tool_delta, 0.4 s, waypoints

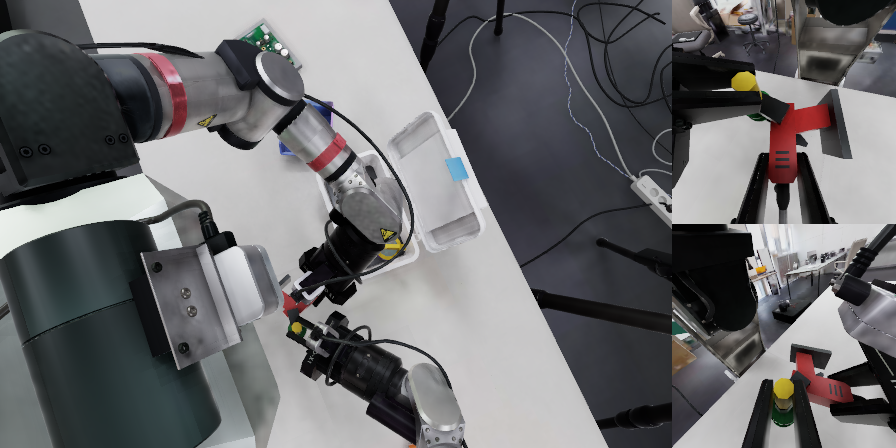R -68 745 -80, -84 33 43, 51 20 84, 18. L -46 794 -16, -52 63 -58, -70 8 71, 26. Camera 918, 0 99 15, 100 0 0

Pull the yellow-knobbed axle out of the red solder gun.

R516501495500500501482 L502500500500500500474
